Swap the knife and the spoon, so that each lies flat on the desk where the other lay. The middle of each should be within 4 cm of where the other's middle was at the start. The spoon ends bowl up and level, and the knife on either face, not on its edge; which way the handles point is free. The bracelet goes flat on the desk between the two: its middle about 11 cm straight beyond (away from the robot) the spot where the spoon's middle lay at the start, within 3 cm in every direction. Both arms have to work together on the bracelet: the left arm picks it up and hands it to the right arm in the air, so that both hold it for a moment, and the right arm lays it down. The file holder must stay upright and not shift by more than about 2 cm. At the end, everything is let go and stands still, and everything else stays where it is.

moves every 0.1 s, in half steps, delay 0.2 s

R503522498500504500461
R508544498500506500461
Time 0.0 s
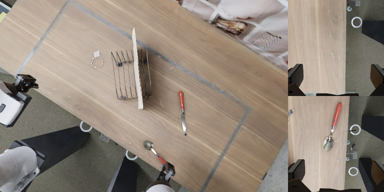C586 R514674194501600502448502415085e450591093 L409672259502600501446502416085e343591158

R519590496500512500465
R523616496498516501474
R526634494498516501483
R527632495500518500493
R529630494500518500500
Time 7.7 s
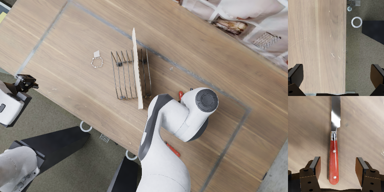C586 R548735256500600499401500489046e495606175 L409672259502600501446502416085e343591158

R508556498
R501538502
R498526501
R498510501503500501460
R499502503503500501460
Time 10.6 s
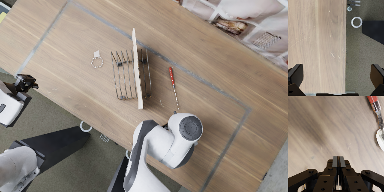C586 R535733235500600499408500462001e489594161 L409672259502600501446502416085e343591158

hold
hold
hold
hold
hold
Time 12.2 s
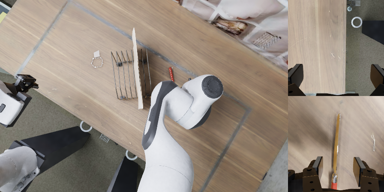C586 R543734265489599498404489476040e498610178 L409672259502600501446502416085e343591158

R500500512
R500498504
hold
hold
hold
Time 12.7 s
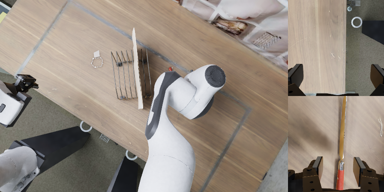C586 R544735273487599498403487478040e500617183 L409672259502600501446502416085e343591158

R498518497498502501494
R496538493498502501494
R496552493
R497550495500500500500
R497534499
R501526502
R510514506
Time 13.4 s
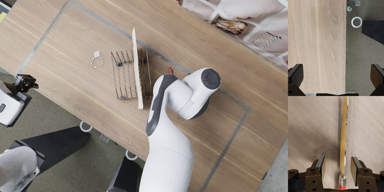C586 R543745271486599496403486480034e501621185 L409672259502600501446502416085e343591158

R517506506
R526498508
R524498505
R519496505
R516492504
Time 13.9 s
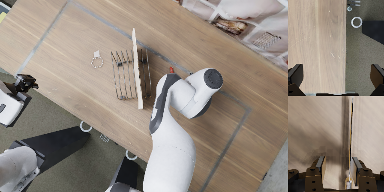C586 R547747272486599497403486480034e503624186 L409672259502600501446502416085e343591158

R503472517
R491456528
R474460550
R467476562
R476494549
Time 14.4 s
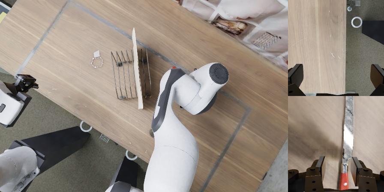C586 R548741277486599497403486479034e503625187 L409672259502600501446502416085e343591158

R490498529
R501496509
R502498503
hold
hold
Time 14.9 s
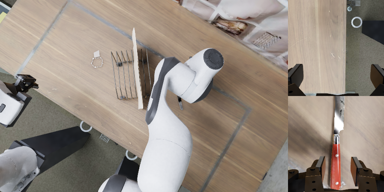C586 R544738285486599497403486479034e501629190 L409672259502600501446502416085e343591158

hold
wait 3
R499516498502502499500
R497530495501504497500
R496540493500504496500
R495538496501504495500
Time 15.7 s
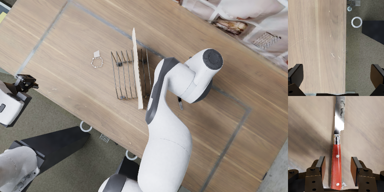C586 R544740285487599497403486480034e501629190 L409672259502600501446502416085e343591158

R499526498
R501520497
R502508499500500500466
R501502502500500500466
R500500500500500500470
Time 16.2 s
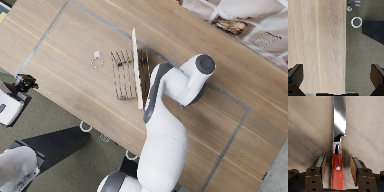C586 R543748284489599498402489483032e501631191 L409672259502600501446502416085e343591158

R500500500500500500479
R497500499500500500486
R497500499500500500486
R502480499500500500486
R504460500
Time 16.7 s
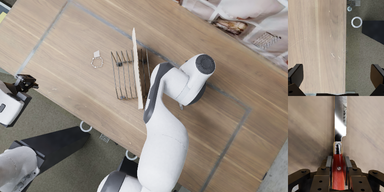C586 R543748285489599498402489483014e501631191 L409672259502600501446502416085e343591158

R508416490
R507388480500496500490
R493414430499484498490
R478456389501476497490
R466500364502474496490
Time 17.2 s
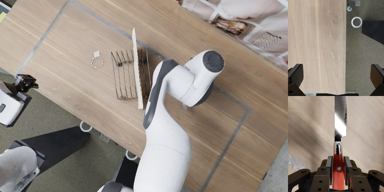C586 R544730282490599498403489479014e498621186 L409672259502600501446502416085e343591158

R466504369504474495490
R461502372501474495490
R457504374504474495490
R453506374504472495490
R451506375504472495490
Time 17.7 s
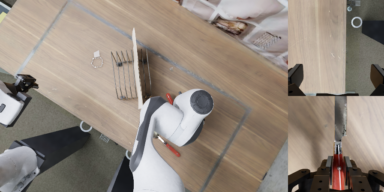C586 R536728249493600496410492457014e491599166 L409672259502600501446502416085e343591158

R446508378504472495490
R441508381504472495490
R439514383504474495490
R440520387504474495490
R457550421503480498490
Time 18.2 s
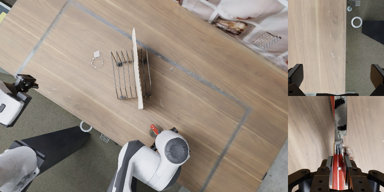C586 R521731216498600498424497435014e483588148 L409672259502600501446502416085e343591158

R477574453503488498490
R497570490
R500550500
R501522506
R501518502
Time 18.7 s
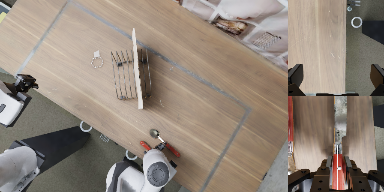C586 R513745201499600499433499426014e483588149 L409672259502600501446502416085e343591158

R500512500
R501504502
hold
hold
hold
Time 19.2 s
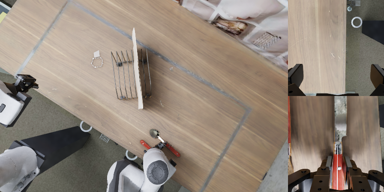C586 R514748201500600500433500426014e485590153 L409672259502600501446502416085e343591158

hold
R500498500500500500532
R500498500500500500532
R500478500500500500531
R500458500500500500522
R534434506500500500513
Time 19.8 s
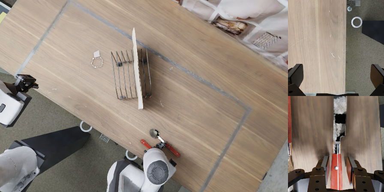C586 R514747202500600500433500426028e485589152 L409672259502600501446502416085e343591158

R566426509497500499505
R590456514
R586488516498498501500
R557512513
R537506511
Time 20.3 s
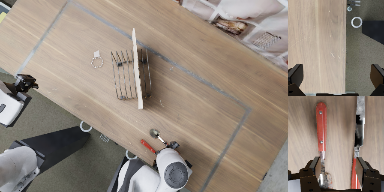C586 R527733204500600499433499426046e482586142 L409672259502600501446502416085e343591158

R510498506
hold
hold
hold
hold
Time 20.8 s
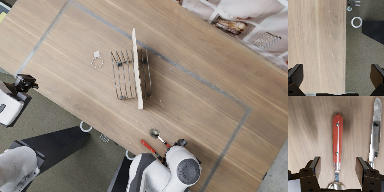C586 R534734206499600499434499425046e486588146 L409672259502600501446502416085e343591158

R500522500 L508512509500488500491
R500544500 L515524517500474500491
R499560503 L530548535500454500493
R500556504 L540562548498440501500
R500538507 L545570557498432501500
R501526502 L548570557498428501500
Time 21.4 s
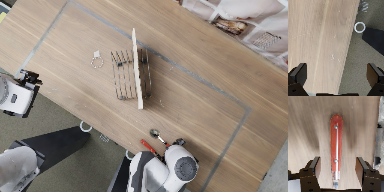C586 R533744206499600499434499425046e490591152 L412679263502600502470502405076e349588164

R501510502500502500460 L547568556500428500500
R501502502500502500460 L547570556500430500500
R499500503500500500460 L546570558500428500500
R499500503500500500467 L545570557498428501500
R498500501500500500476 L547570556498428501500
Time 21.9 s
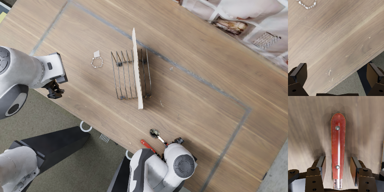C586 R534748206499600499433499426028e492593157 L424698278501600501538501407076e366583187

R500500500500500500485 L548570557500428500500
R500500500500500500485 L546570558501430502500
R500500500500500500485 L545572557499430503500
L545570557498428501500
L546570558500430500500
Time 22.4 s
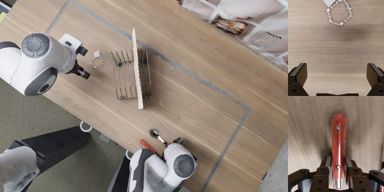C586 R534748206499600499433499425015e492593157 L436717292501600501589500454076e377588213

L539560549501440502500
L533550541501450502500
L524530528500466500500
L514520520500480500500
L505510509500490500500
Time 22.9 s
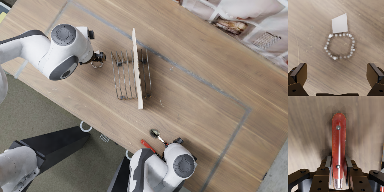C586 R534748206499600499433499425015e492593157 L446733304500600500600500508076e386598231

L504504502
hold
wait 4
R501482502 L499526503
R502464503 L498550504
R518440531 L498568504
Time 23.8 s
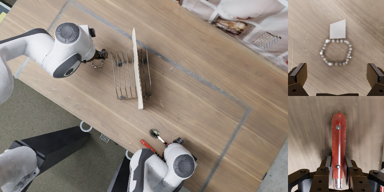C586 R534748206499600499433499425015e492593156 L447735306500600500599500515076e389601234

R536434556 L499564505
R555460588 L499544505
R562490600 L500530504
R565512605 L501510502501500502490
R563508607 L500502500501500502490
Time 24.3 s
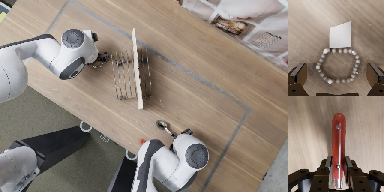C586 R542735220500600500433500425015e491592155 L446750307500600500599500515076e392608240

R549518582 L500500500500500500460
R536540560 L498500501498500501460
R514552527 L498500501498500501460
R505538513 L499500498500502500460
R499518503 L499500498500502500460
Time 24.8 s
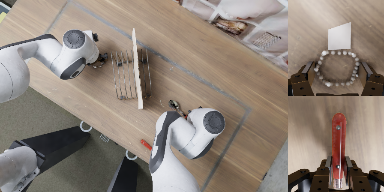C586 R555743240499600499433499426015e500604170 L446750307500600500599500515056e393608240

R499514503 L499500498500500500460
R499510503
R499502503
R499496503
hold
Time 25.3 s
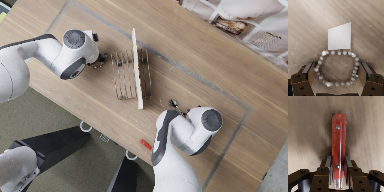C586 R556748241500600499433499426015e502608173 L446750307500600500599500515055e393608240

hold
hold
hold
hold
R498500501500500500535 L500480500
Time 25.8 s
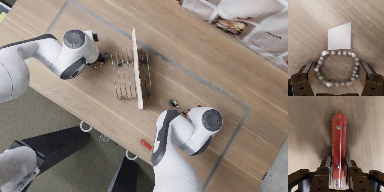C586 R556748241499600499433499426015e502608173 L446750307500600500599500515055e393608240

R498500501500500500535 L500458500
R500488500500500500534 L494426474502516499490
R500474500500500500525 L486414445502534499490
R492450495501500502516 L475446408502554496490
R483436491502500503508 L470480395502566496490
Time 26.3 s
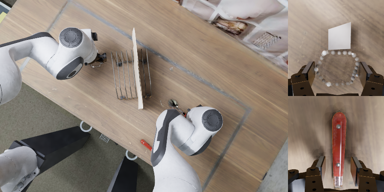C586 R556746241499600499433499425038e501607172 L446740304499600501600501506055e390602235

R456432482508496509500 L476502389504568495490
R435440473513494513500 L487492396506570494490
R419456462515494517500 L502484401506570494490
R416466461516494519500 L508486404503568493490
R413472463517494520500 L523488410502568492490
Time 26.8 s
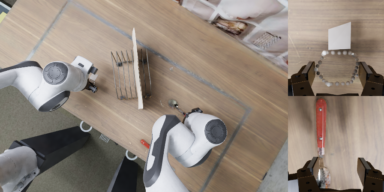C586 R545730237491599506436499424050e495596160 L441735276503600503583499445055e382590218

R413472463517494520500 L535486414503568489490
R412472462516492519500 L549484417502568487490
R411472464516492519500 L555482421502568487490
R411474464515494521500 L571480427502568487490
R413476463515494521500 L579480430502568487490
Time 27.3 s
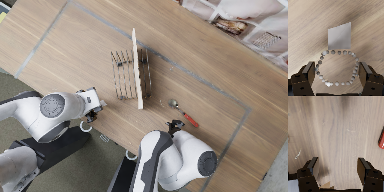C586 R522722227473594518441499419050e484587146 L449732251512599500531497405055e381586205

R421478465514494520500 L591480434501568486490
R427482467512494516500 L596482438499568487490
R442486477510496513500 L584484450497556488490
R454488481509498511500 L570486458498546489490
R471492487506498506500 L545490473500532493490
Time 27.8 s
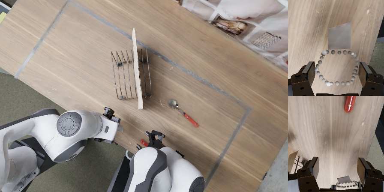C586 R500716218455585527446498416050e474583134 L470727232520598491467498406055e384586202

R483496491503498505500 L531494482500518496490
R492498498 L514498496499508498490
R498500501 L507498500
hold
L504498502
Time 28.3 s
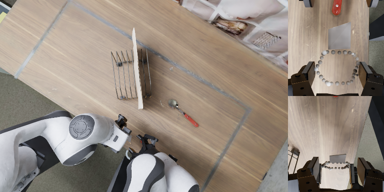C586 R494715216450582529448499415050e471583130 L479725226522597486448500415055e386588204

L504498502
L504498502
hold
hold
hold
hold
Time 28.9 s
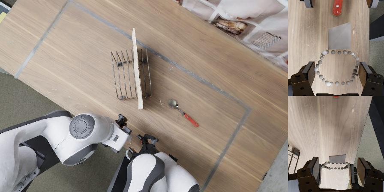C586 R494715216450582530447499415050e471583130 L479725227522597486448500415055e387588205

hold
R490510506
R478518513
R467528522
R465528523
R472522519500498500500
R480516514
R493506509500500500460
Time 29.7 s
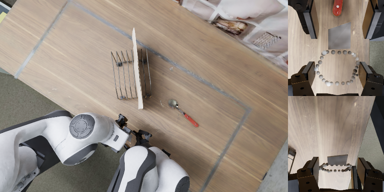C586 R488720220450582529448498415050e473583135 L479725227522597486448500415055e387588205

R497502502500500500460
R500498500500500500460
R500498500500500500463
R500498500500500500472
R499500498500500500475
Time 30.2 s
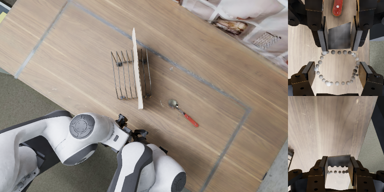C586 R486722221450582528449498414027e474584138 L479725227522597486448500415055e387588205

R499500498500500500475
R499500498500500500475
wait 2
L500500500500500500525
L500500500500500500525
R517500490 L490480506500500500525
R540500481 L479462512501500502519
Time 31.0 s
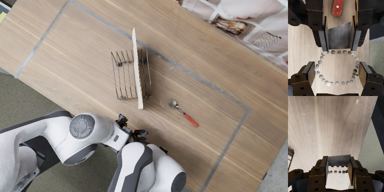C586 R486722221450582528449498414025e475584138 L479725226522597486448500415058e386587203

R587508474502500503490 L445430526504500507511
R615516474504500507490 L422414530507500512500
R636530486506500510490 L400410539511500519500
R634534499507500512490 L393420538514500524500
R631534508507500512490 L403438537513500522500
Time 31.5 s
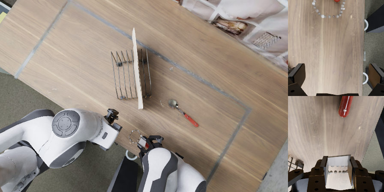C586 R505724215448580531448499415025e482586140 L468710233517598490448500415080e376584187

R633534505507500512490 L417446533511500519500
R606556502505500509490 L445466521505500513500
R578576502504498507490 L464480514503500510500
R531572505 L486494504
R515550505 L494496501
